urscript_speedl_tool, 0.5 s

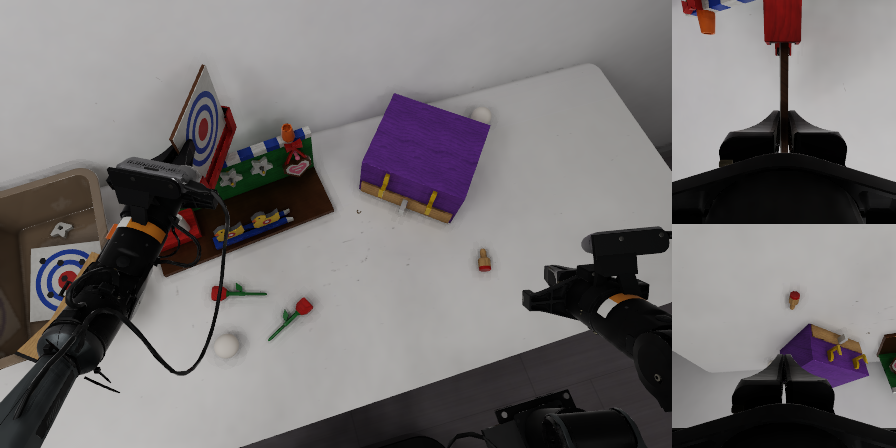R 298 570 165, -4 81 59, -100 1 -9, 0. L -213 513 329, 20 14 97, -98 0 21, 6. Camera 767, 0 92 39, 100 0 0

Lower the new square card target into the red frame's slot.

speedl(in_tool([0.000, 0.000, 0.000, 0.00, 0.00, 0.00]), a=5) # right
rq_move(255) # right
speedl(in_tool([0.026, -0.001, 0.006, 0.00, 0.00, 0.01]), a=5) # left
rq_move(255) # left
